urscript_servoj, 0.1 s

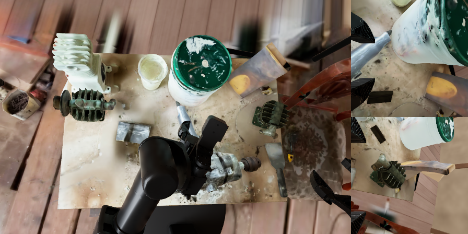R joints 59 -8 -46 -160 -28 45 32, 258 -322 234, 77 25 -59, 29 -96 -3, 105. L joints -7 12 -19 -128 81 89 69, 369 42 140, 53 -23 -82, -42 -91 -2, 61. Camera 288 199 859, 17 -12 -98, -1 -99 12
servoj([1.0319, -0.1385, -0.8068, -2.7930, -0.4944, 0.7832, 0.5612]) # right
rq_move(0) # right
servoj([-0.1164, 0.2111, -0.3254, -2.2320, 1.4155, 1.5546, 1.2100]) # left
rq_move(107) # left

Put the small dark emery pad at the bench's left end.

servoj([-0.1805, 0.1505, -0.4063, -2.1132, 1.4121, 1.5615, 1.2470]) # left
rq_move(108) # left
